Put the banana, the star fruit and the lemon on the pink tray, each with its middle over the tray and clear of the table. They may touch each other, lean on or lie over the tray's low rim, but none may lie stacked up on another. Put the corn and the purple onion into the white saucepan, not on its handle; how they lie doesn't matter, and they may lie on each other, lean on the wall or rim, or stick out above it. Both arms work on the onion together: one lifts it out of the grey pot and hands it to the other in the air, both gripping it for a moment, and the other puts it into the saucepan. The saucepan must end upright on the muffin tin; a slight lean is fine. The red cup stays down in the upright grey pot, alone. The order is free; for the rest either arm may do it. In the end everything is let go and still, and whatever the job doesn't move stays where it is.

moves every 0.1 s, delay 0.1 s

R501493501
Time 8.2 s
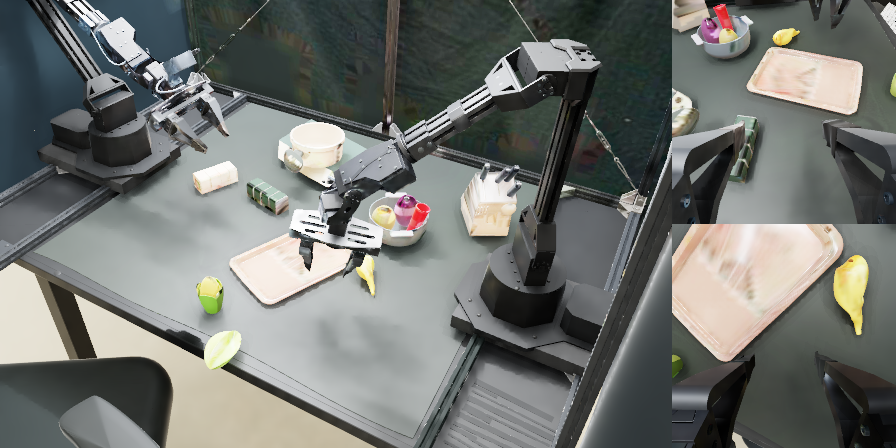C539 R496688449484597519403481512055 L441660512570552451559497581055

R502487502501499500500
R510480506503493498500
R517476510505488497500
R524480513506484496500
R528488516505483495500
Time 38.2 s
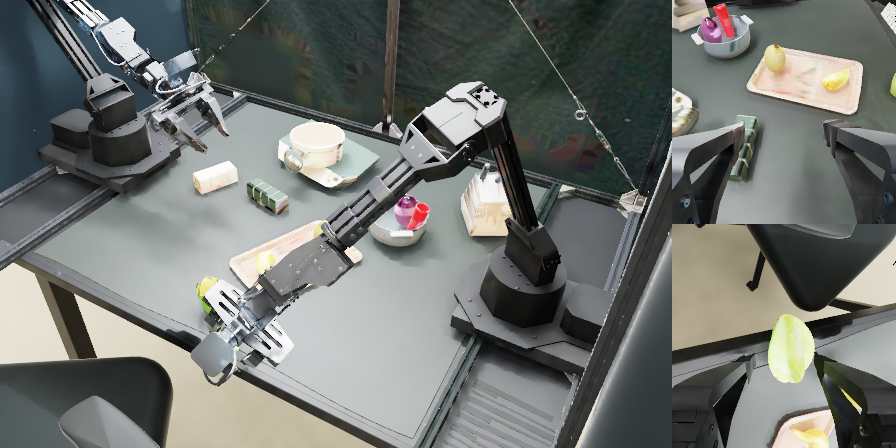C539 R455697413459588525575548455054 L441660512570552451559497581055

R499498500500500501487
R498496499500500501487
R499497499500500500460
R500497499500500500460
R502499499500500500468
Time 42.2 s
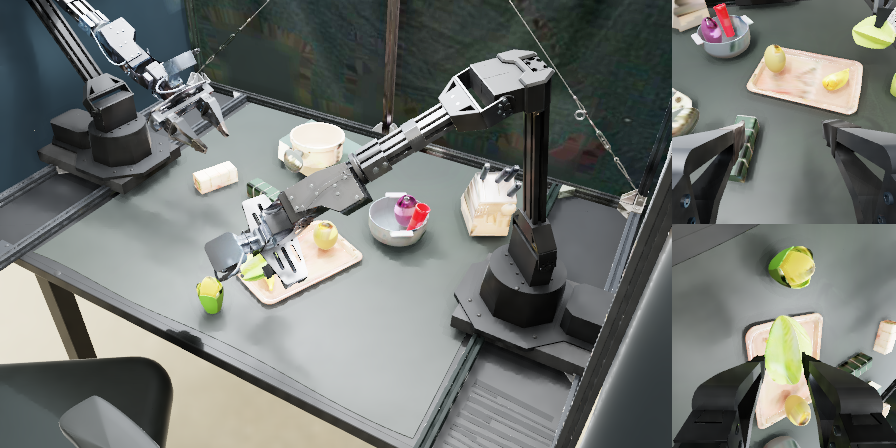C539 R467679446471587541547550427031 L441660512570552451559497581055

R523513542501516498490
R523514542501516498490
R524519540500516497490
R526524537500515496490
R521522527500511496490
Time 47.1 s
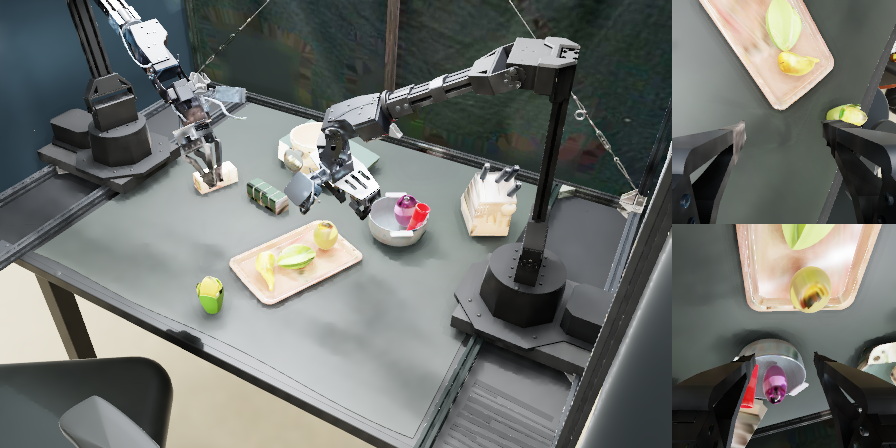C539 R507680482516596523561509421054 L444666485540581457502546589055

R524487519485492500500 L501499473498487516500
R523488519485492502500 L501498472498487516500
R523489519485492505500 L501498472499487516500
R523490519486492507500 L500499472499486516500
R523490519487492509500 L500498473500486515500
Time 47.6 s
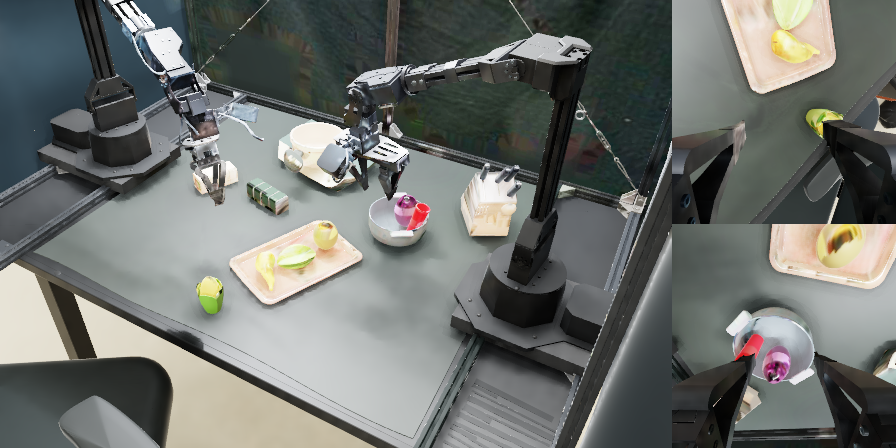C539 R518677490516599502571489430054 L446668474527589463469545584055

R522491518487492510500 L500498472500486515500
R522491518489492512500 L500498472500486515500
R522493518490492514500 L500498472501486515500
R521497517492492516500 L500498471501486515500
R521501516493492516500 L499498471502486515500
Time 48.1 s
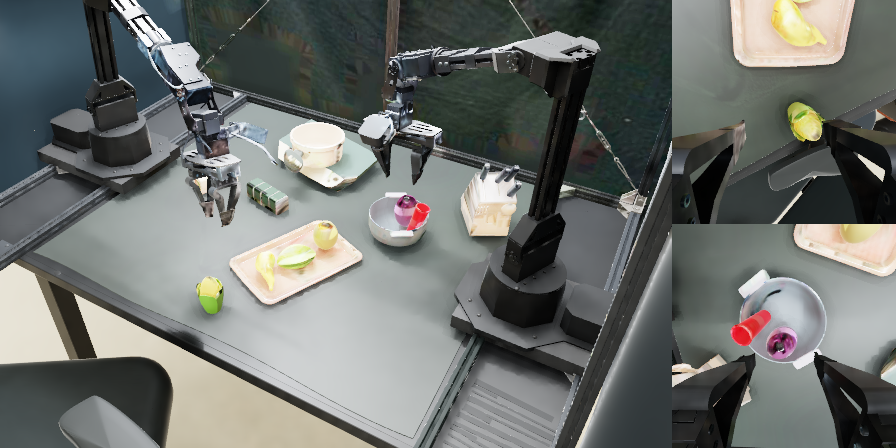C539 R531674499501599483582490444054 L448671462510595469437530572055

R512514508496494512500 L498499471503486515500
R504526500497497507500 L497500471503487515500
R497522494498498504500 L497501471503488513500
R497512493498498502500 L497502474503489511500
R498505495 L496501477502492509500
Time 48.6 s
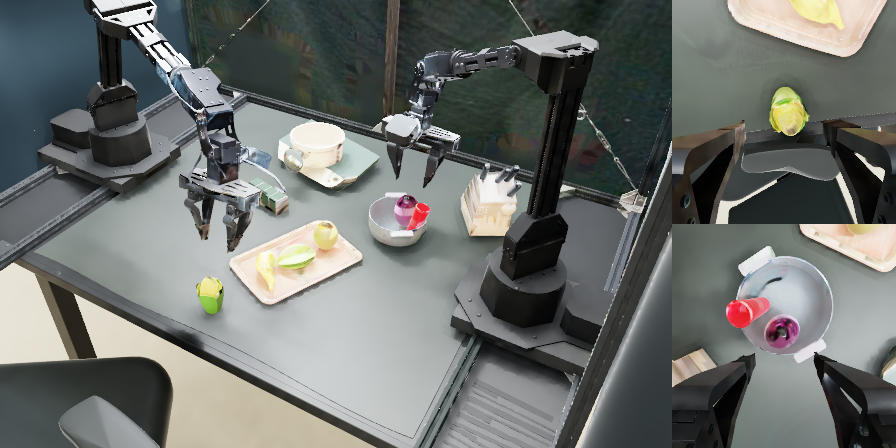C539 R535679503489597480586499448054 L449675451494597476417509556055

R499504495 L496497485501496505500
R499504495 L496496490
R498503495 L495498492499500501500
R499502496 L495498492
R499501497 L495496493
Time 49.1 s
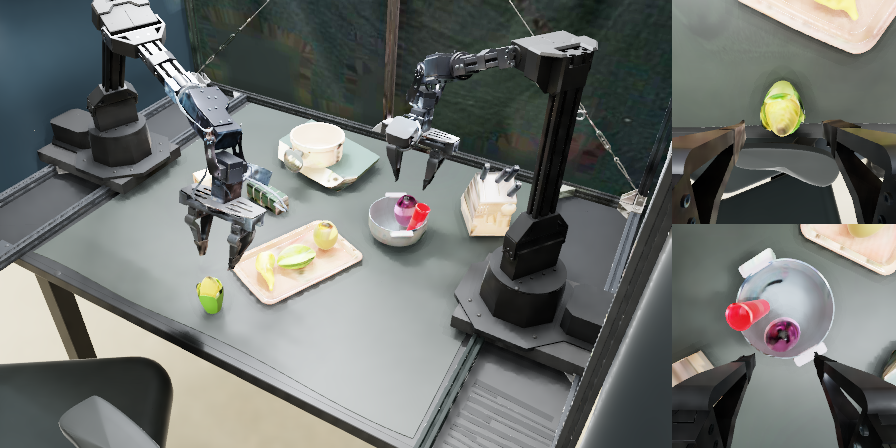C539 R535680502488597479586499449054 L449680446488597478414501551055

R500501498 L496495494499499499500
L495495494
L495496494
L495496495
L496495496
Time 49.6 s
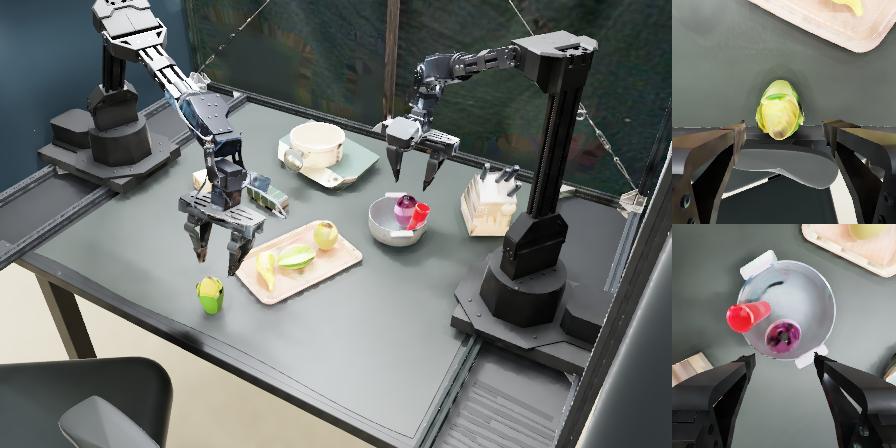C539 R535680502488597478586499449054 L448682445488597478413501549055

L496493497
L496492497
L495491497
L496490497
L495490497
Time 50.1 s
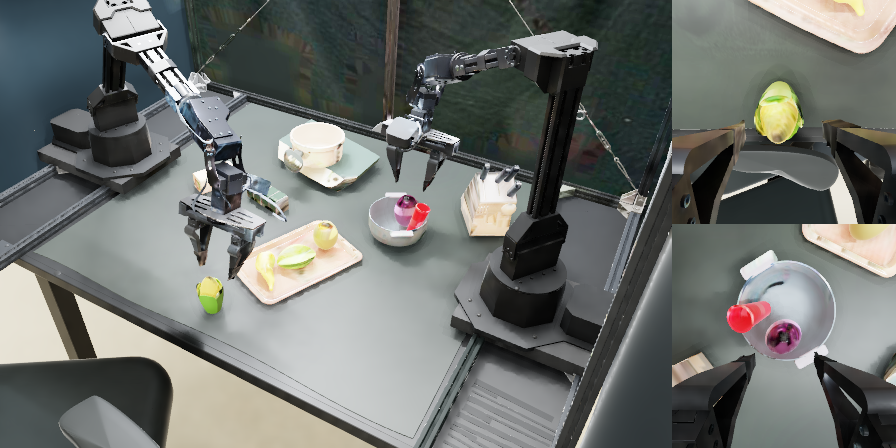C539 R535680502488597478586499449054 L448683444488597478413501549055

L496490498
L498491499
L500492500
L501494500
L501497501
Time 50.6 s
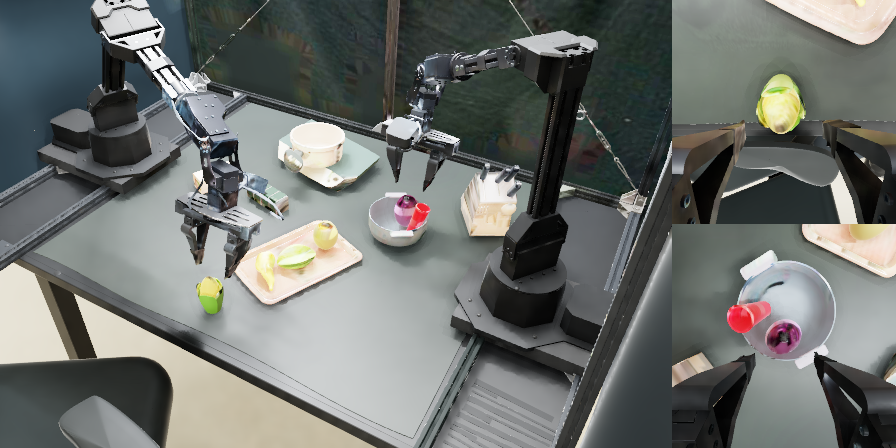C539 R535680502488597478586499449054 L447682444489597477413501550055

hold
hold
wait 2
L495513501502500502500
L491527502503500504500
L490534500503500503500
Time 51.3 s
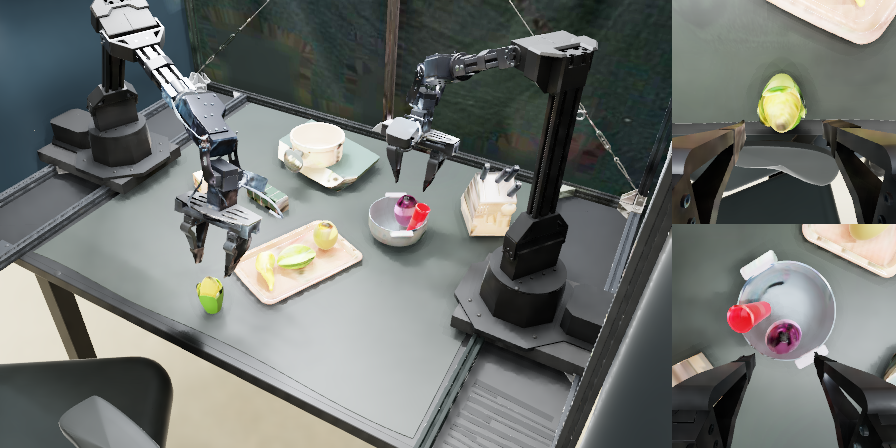C539 R535680502488597478586499449054 L447682444488597477413501550055

L491540497502500502500
L492536495
L494533496
L495527498
L495523499
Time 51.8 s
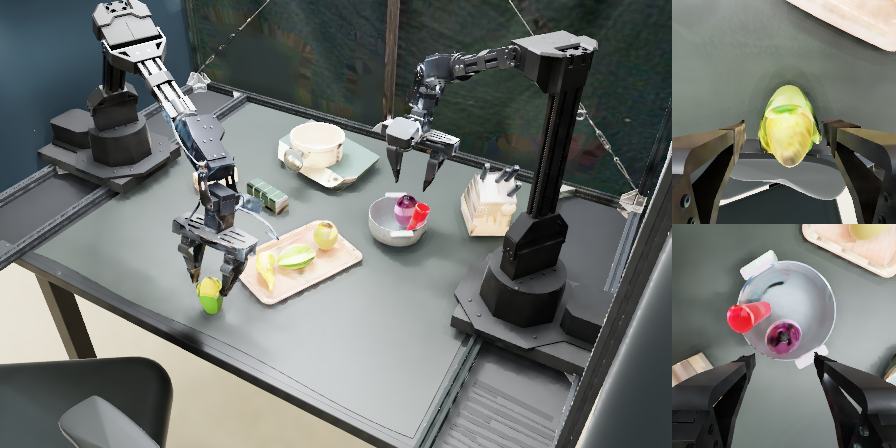C539 R535680502488597478586499449054 L445692442488597478413500549055

L496517500
L497513500
L500505498500501501487
L503497495499501499487
L502498495499501499460
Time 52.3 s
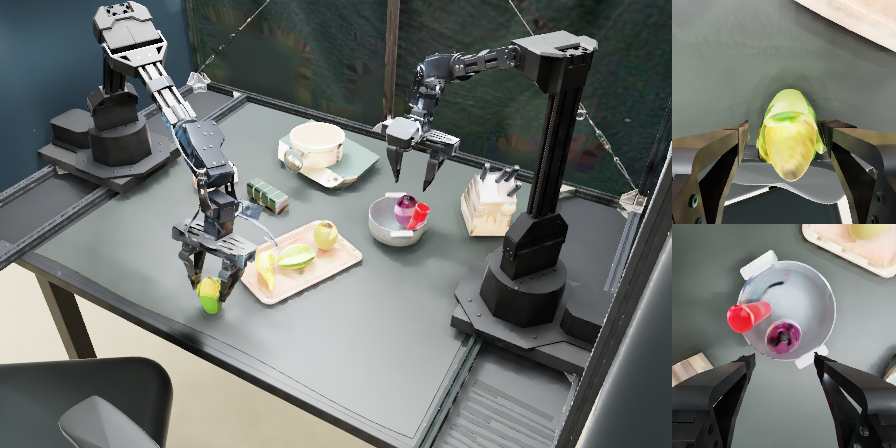C539 R535680502488597478586499449054 L444695442487597478413500549050

L502499497499501499460
L501501498500501500468
L501501497500501500469
L501500497499501500469
L501501498499501500469
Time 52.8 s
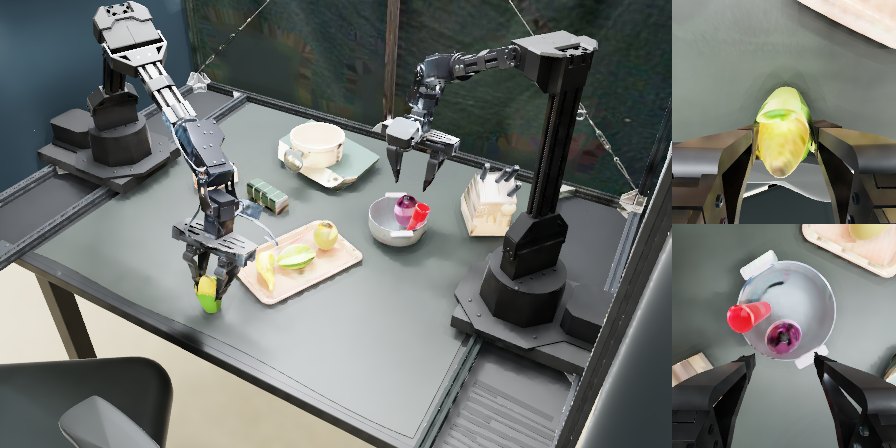C539 R535680502488597478586499449054 L444694441488597478413500549032

L500496498
L500489499
L500479499
L501469499
L502467499
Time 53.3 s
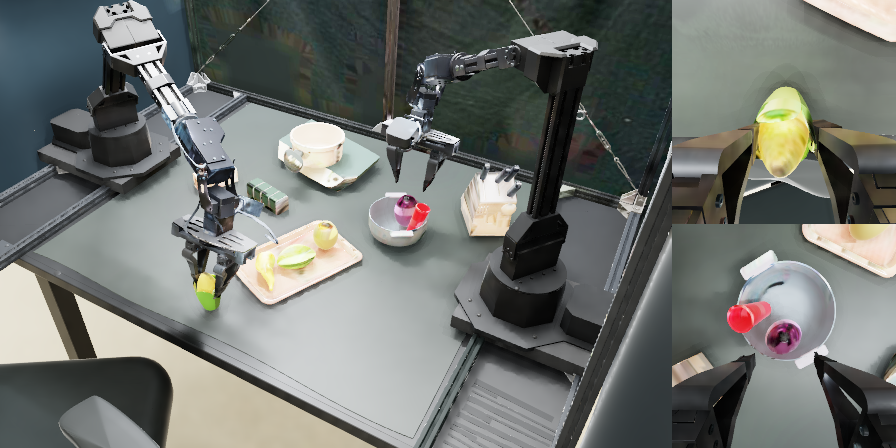C539 R535680502488597478586499449054 L444691441487597478414499550032

L502471499
L502482499
L501488499
L501493499
L502493499
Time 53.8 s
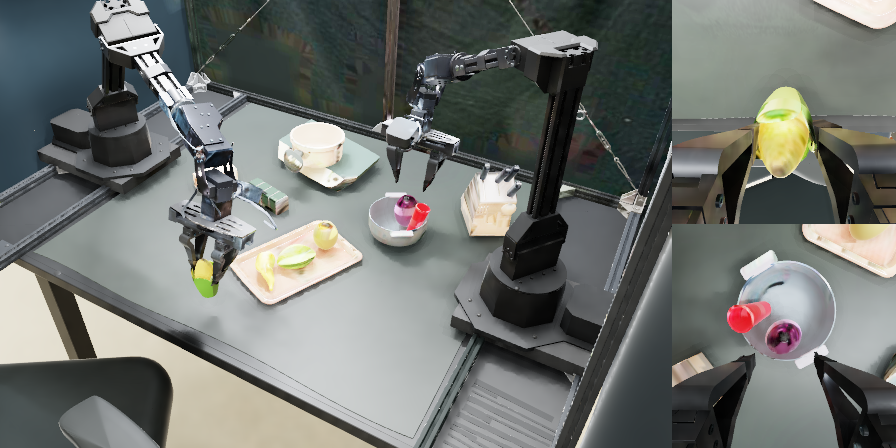C539 R535680502488597478586499450054 L444684441487597478414500551032

L501493500
L501493499
L502495499
L501498500
hold
hold
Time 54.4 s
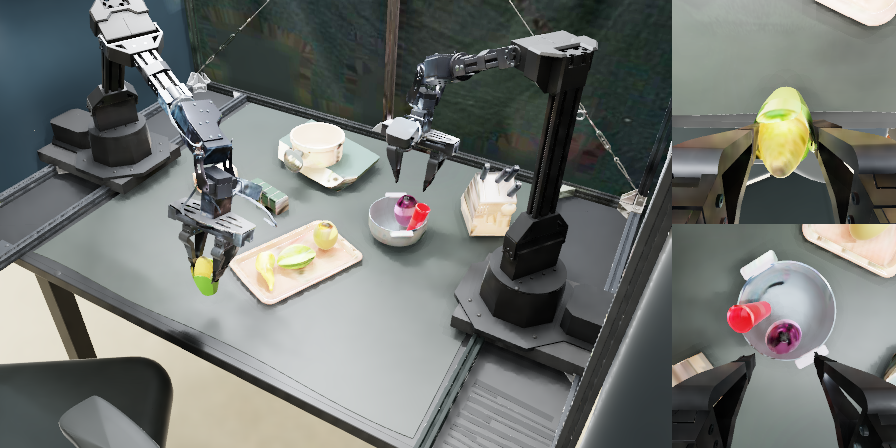C539 R535680502488597478586499450054 L445683440487596477413501550032

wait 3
L502494505501501500490
L503487509
L509483520500503499490
L514483530500504498490
L519489540501503499490
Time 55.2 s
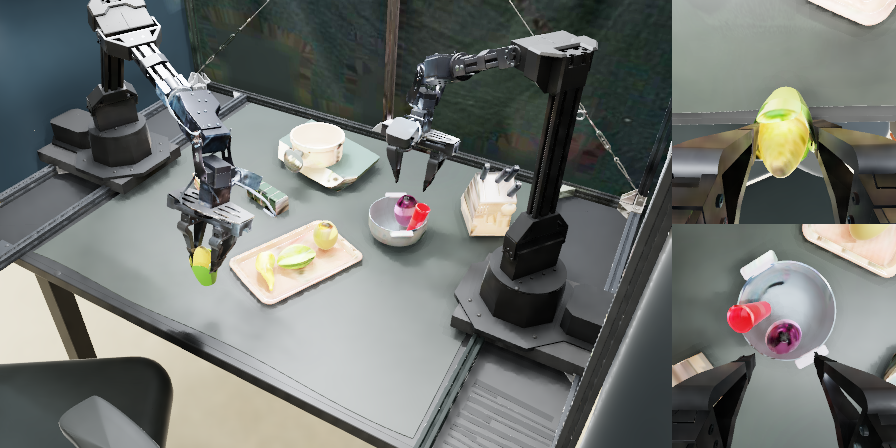C539 R535680502488597478586499450054 L444679442487597477415501552032

L519492543502503499490
L517495544502503500490
L515497543502503500490
L515498543502503500490
L515499543502503500490
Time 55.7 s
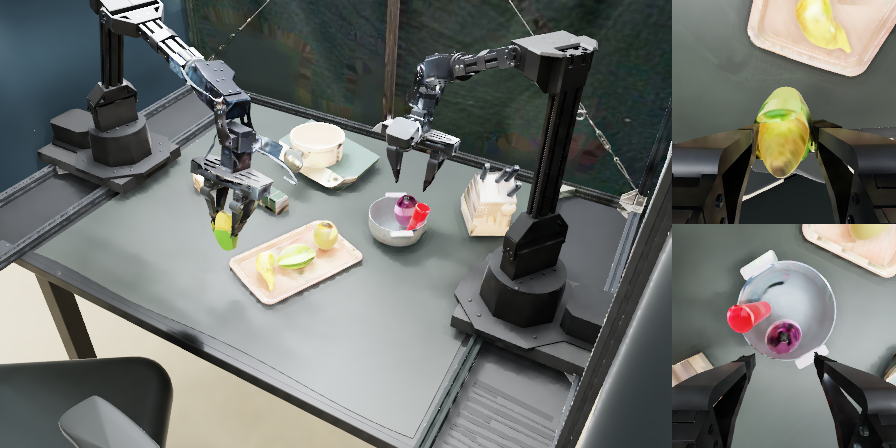C539 R535680502488597478586499450054 L452672460489597478418503557032

L515499543502503500490
L515500544502503501490
L515500544502502501490
L515501544502502501490
L515501543
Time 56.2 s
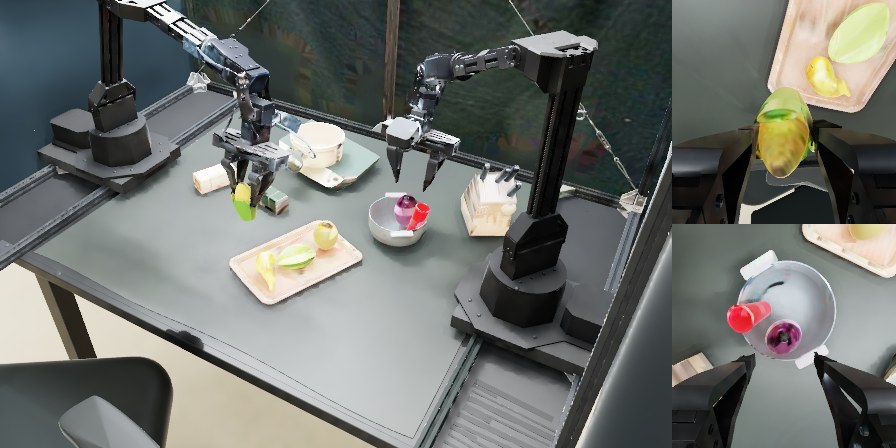C539 R535680502488597478586499450054 L458669475489597480421504561032

L514502543502502502490
L514501543502502502490
L514502544502502502490
L514502544
L514502544501502501490
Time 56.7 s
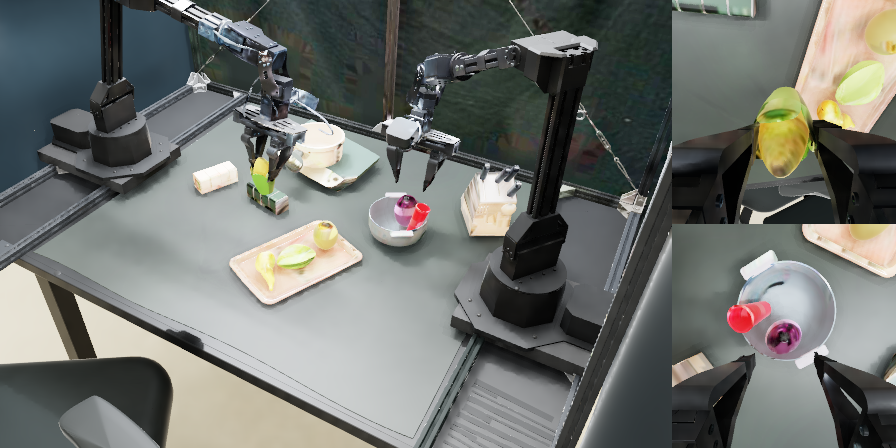C539 R535680502488597478586499450054 L465667492488598481423503564032

L513502543
L513503543501502502490
L513503543501501503490
L514502543500501502490
L516503542500501502490
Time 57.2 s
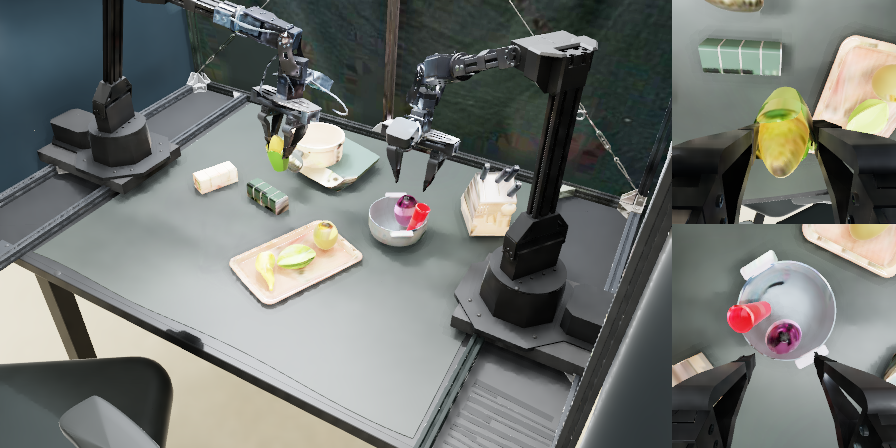C539 R535680502488597478586499450054 L471666510487598482425502566032

L517503542500502502490
L516505541500502503490
L516507542500502503490
L515508542500502503490
L516509543500502503490
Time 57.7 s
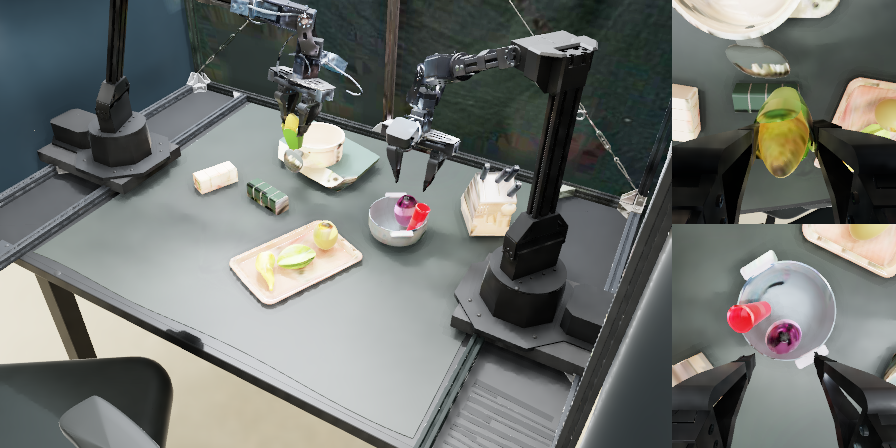C539 R535680502488597478586499450054 L478663528487597481427503568032

L515514542500502504490
L513519541499502505490
L508517528499501504490
L506526523500501504490
L505535520500501504490
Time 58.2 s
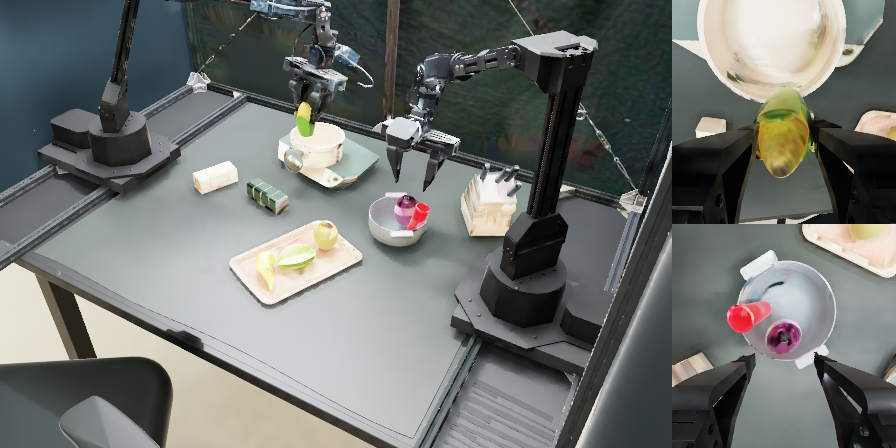C539 R535680502488597478586499450054 L483666544483597481429502570032

L504530515500501504490
L501532511500500503490
L499535506
L498532503
L496532503499500503490
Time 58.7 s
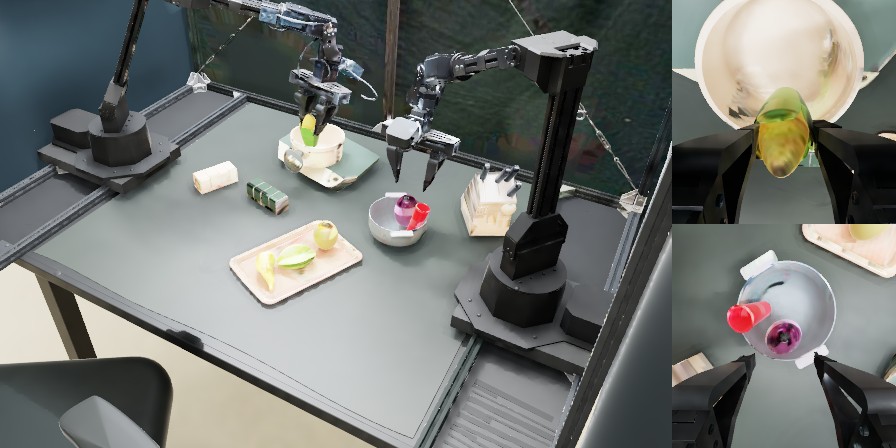C539 R535680502488597478586499450054 L485676547482597481429501571032

L496530502499500503490
L496527503500500503490
L496525503500500503490
L495524503500500503490
L495520503499500503490
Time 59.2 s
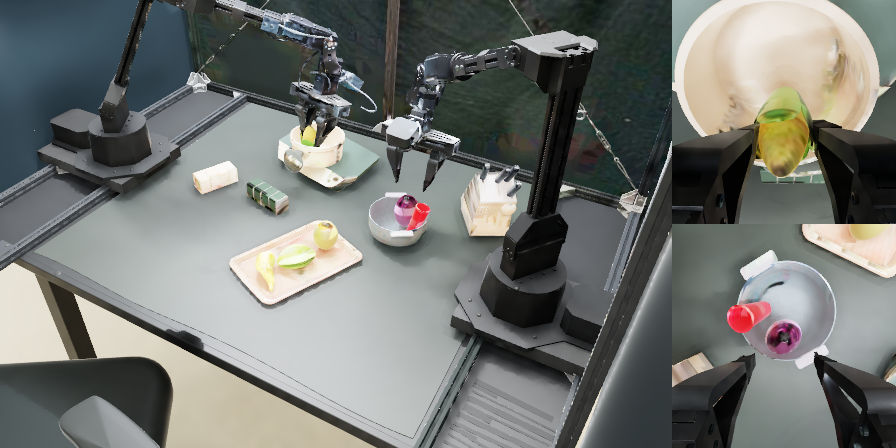C539 R535680502488597478586499450054 L485682547482597481429501570032

L495516503499500503490
L496513502500501503490
L500506503500500501490
L503499503500500499490
L503500503500500499514
L503500503500500499511
L502501503500500500509
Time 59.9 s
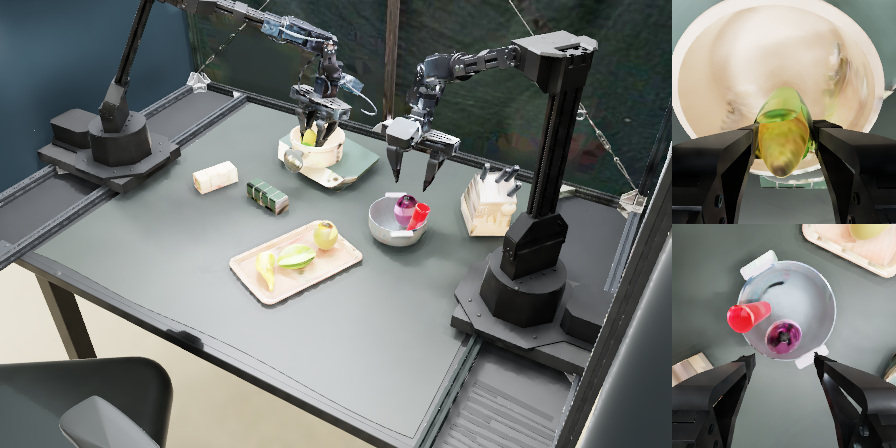C539 R535680502488597478586499450054 L485684547483597481429501571033

L501501503
L501502503
L500503503
L501502502
L500502503
L500502501
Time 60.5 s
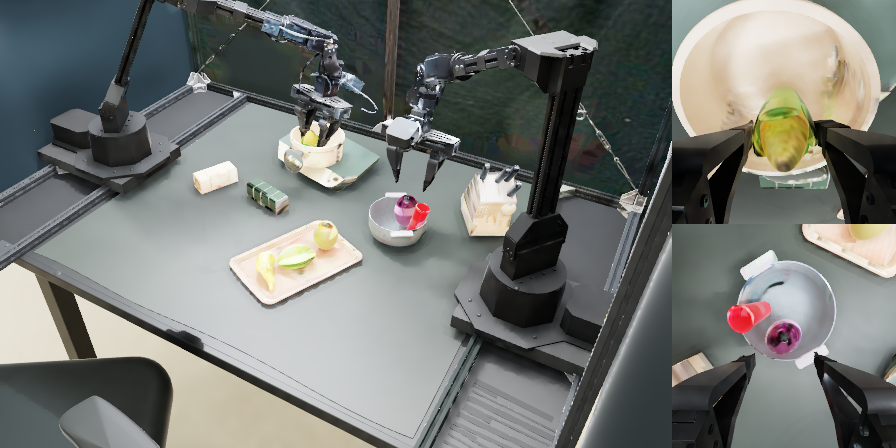C539 R535680502488597478586499450054 L486683548483597481429502570042

L500503501
L500502500
L499503500
L499503500
L499503500
L499502500
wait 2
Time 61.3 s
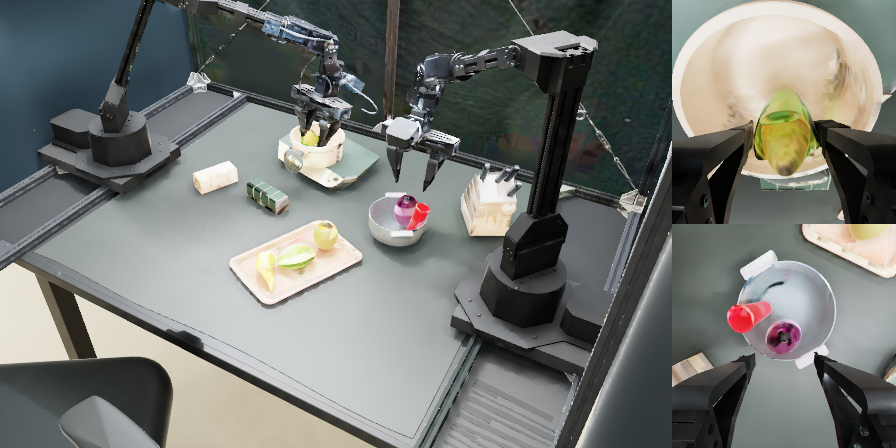C539 R535680502488597478586499450054 L486684548483597481429501571042

hold
R499508497499501500492 L502490501500500499500
R499515495499501499492 L504479503
R498522493499500499495 L506468505
R496526492 L508460507
R496525493 L508459508500500498513
R497521493 L508458507500499498513
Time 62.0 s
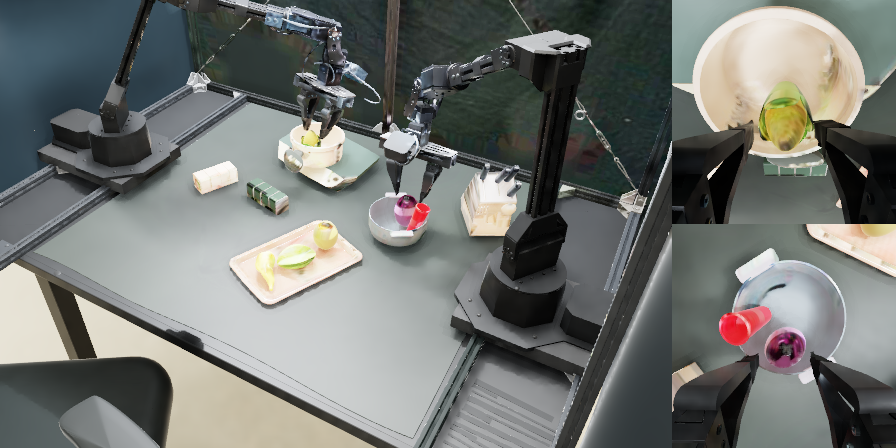C539 R534687500489597477586498449047 L487677549482596481430501571042

R499516495 L505470505500499498508
R499513496 L503481502
R499508497 L502489500
R499504498 L502491500
R499501500500500500495 L501491500
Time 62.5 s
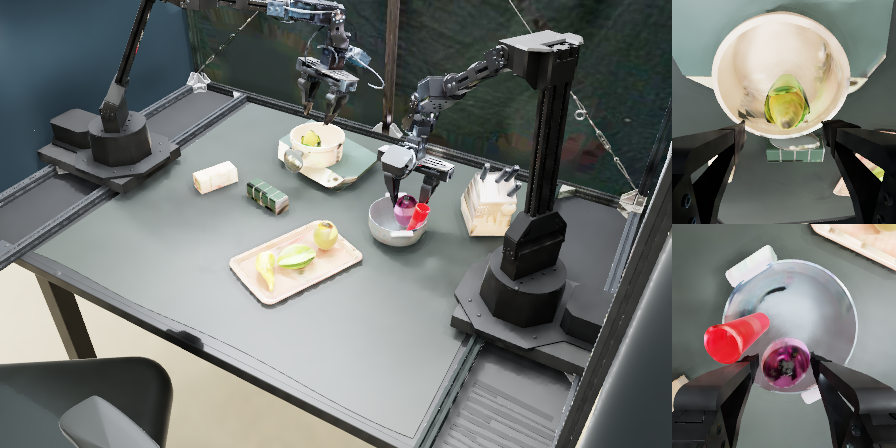C539 R533693498489597477586498449047 L488669551481596481430501571054

R499499501501500501495 L502491501
R499499502501500501460 L502493501
R499499502501500500460 L501496500
R500499500500500500469 L500497500
R500499501500500500469 L500498500
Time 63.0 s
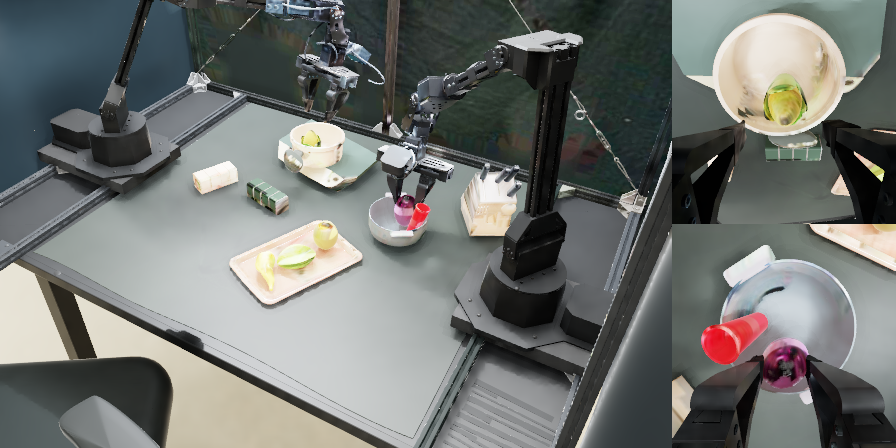C539 R533693499489597478586498449032 L489667551483597481430502571054

R500499501500500500469
hold
R499499501
R499499501
R499499501
R500499501
hold
R498489504502500501490
R497480505503500502490
R498472505
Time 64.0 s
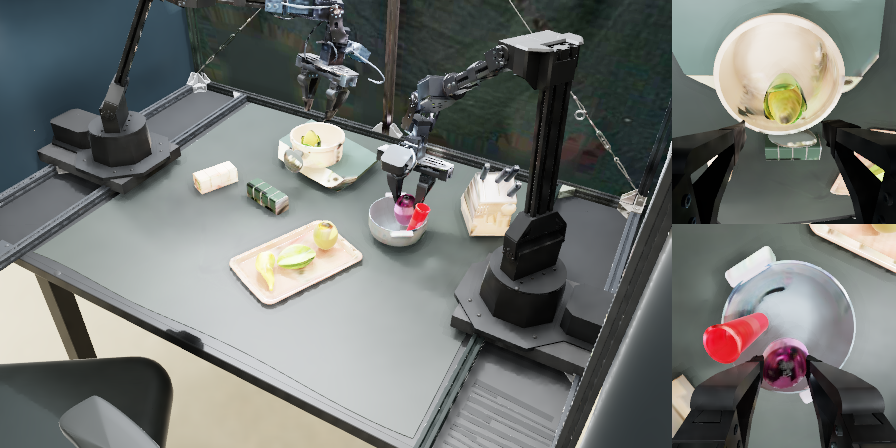C539 R533693499489597477586498449032 L489667551483597481429502571054

R499471503
R500475502
R501478501
R501481501500500500490
R501483500
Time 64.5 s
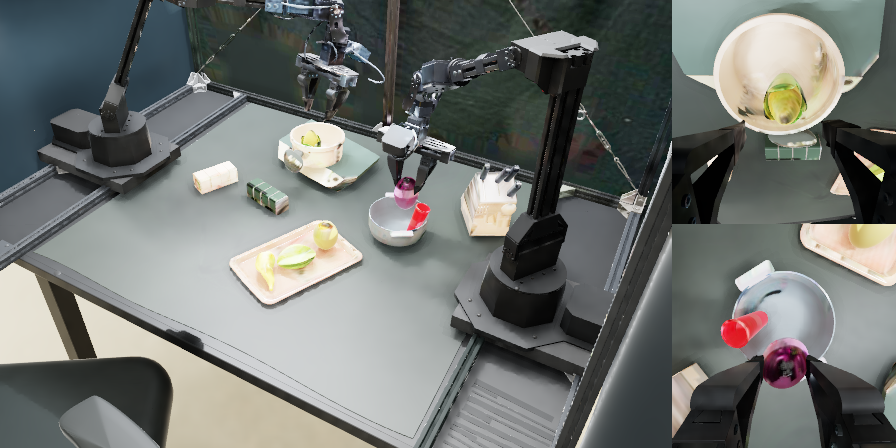C539 R533683499488597479586500449032 L489667551483597481429502571054

R501487501
R501488501
R500491502
R501492500500501500490
R501492500
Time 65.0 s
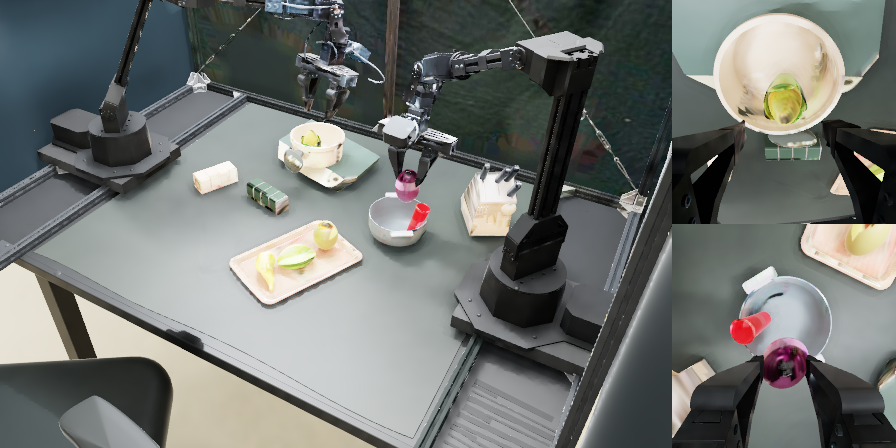C539 R533678499488597478587499450032 L489667551483597481429502571054

R501491500
R501491501500501499490
R501493502
R500495502
R500497501
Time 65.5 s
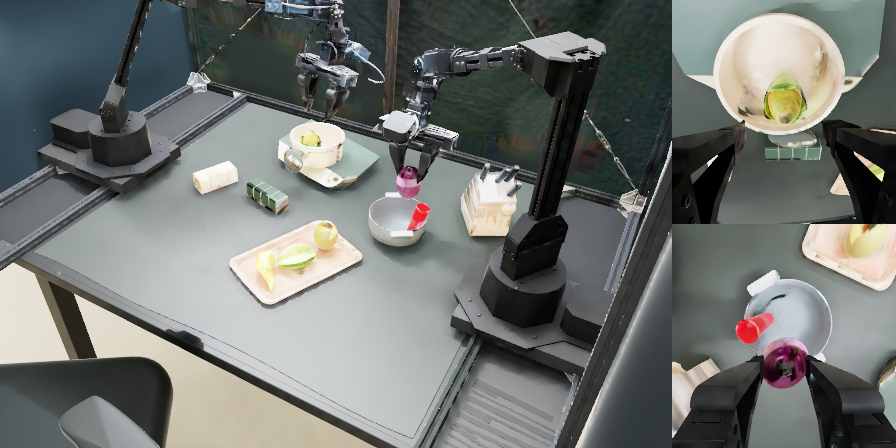C539 R533676498489597477586498449032 L489667551483597481429502571054

R499497502
R499497502
R500498501
hold
hold
hold
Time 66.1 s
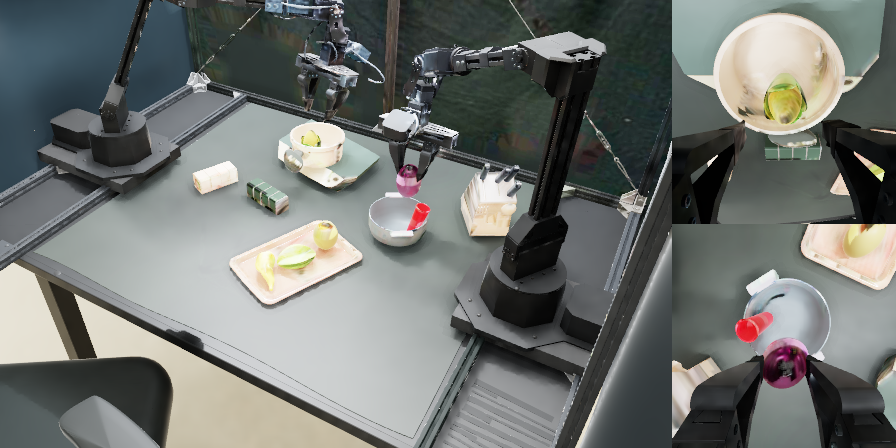C539 R533675499489597477586498449032 L489667551483597481429502571054

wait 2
R497493500503498501490 L498499497501497497500
R494487500505496502490 L496498494502494494500
R487484499510492504490 L493497488503490488500
R483484498514489506490 L491497482504489485500
R479487498517488507490 L489497478504488483500
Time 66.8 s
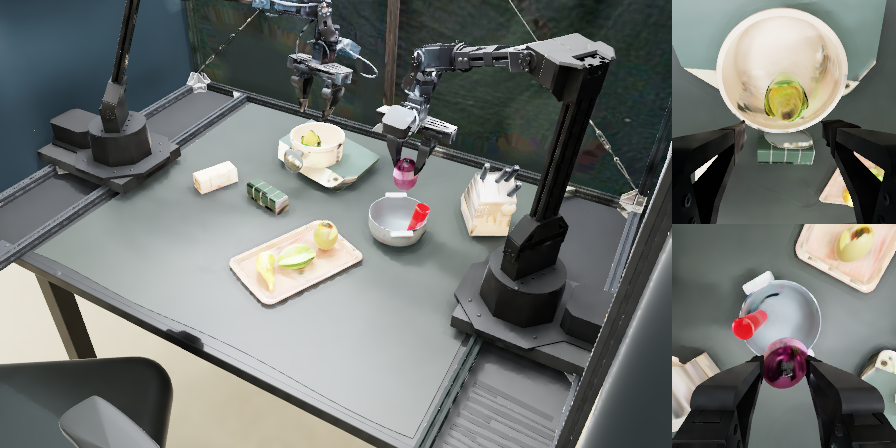C539 R530670499487598485588505454032 L487666550494598482423506563054

R480493495516488506490 L488498478503488482500
R480496495516488506490 L488498478501489481500
R481497495517488507490 L488499479500489481500
R481499495517488507490 L487499479498489482500
R481500495517489507490 L487500478496490482500
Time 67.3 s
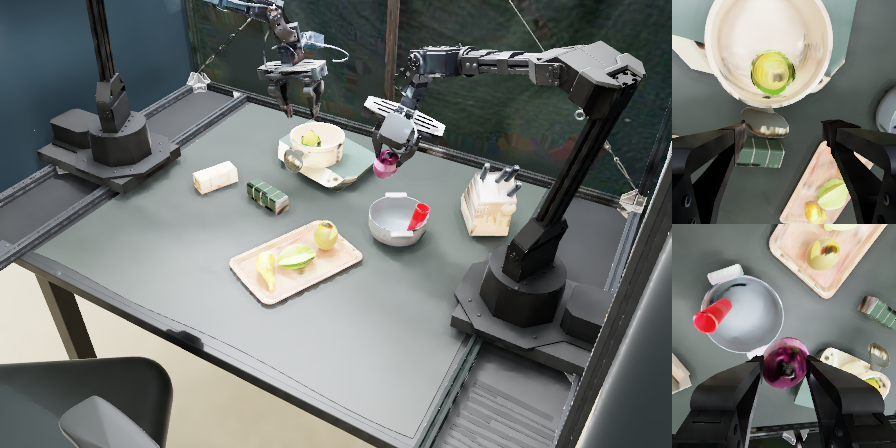C539 R521665498476597509593526474032 L481663542525596486416528546054

R480501495516489507490 L487501478495491482500
R480501494516489508490 L487501478494491482500
R480501495517489508490 L487501477492492482500
R480501496517489508490 L487501478491494482500
R479502496517490508490 L487502478490495483500
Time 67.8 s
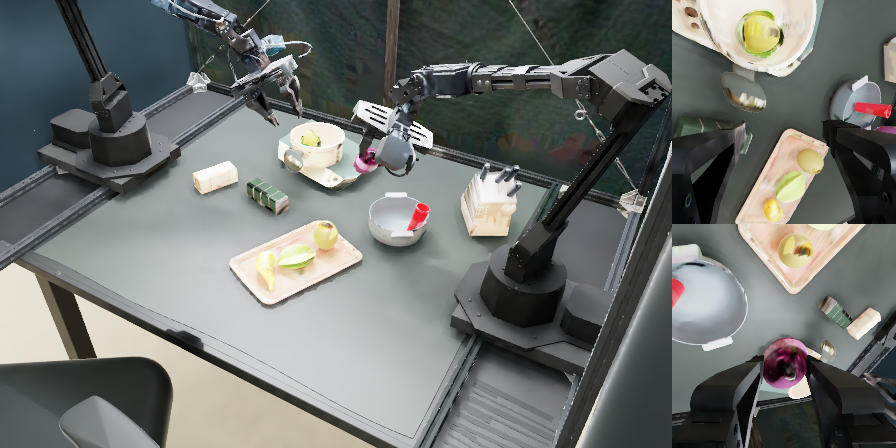C539 R512663497460587529591542498032 L474660534554583484422556527054

R480502496517490509490 L487503478489495484500
R479503495516490509490 L487503478488496485500
R479502496516491509490 L487503478487497485500
R479503496516492510490 L488503477486498485500
R479503495517491510490 L487504477486499486500
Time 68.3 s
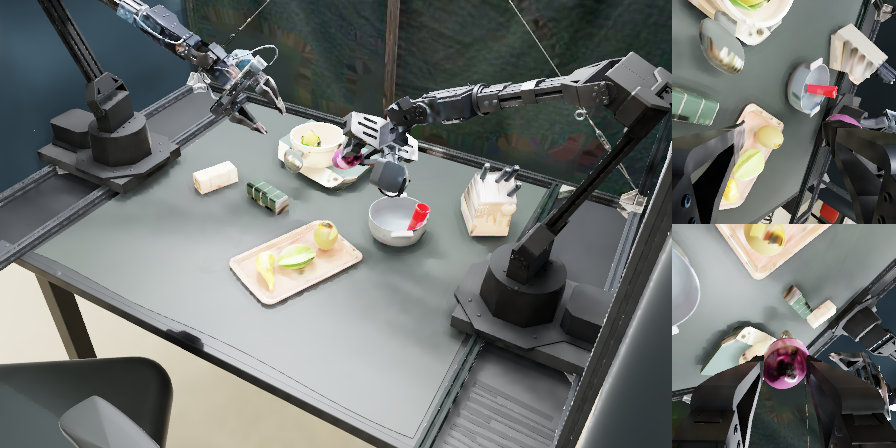C539 R502661496442570543582553524032 L468657526575561475438578505054

R479503496517492510490 L488504478485500487500
R478505496516492510490 L488504478484501488500
R478505497516493510490 L489504478484502489500
R478505496516493510490 L489505478485504489500
R478506497515493510490 L490506477485504491500
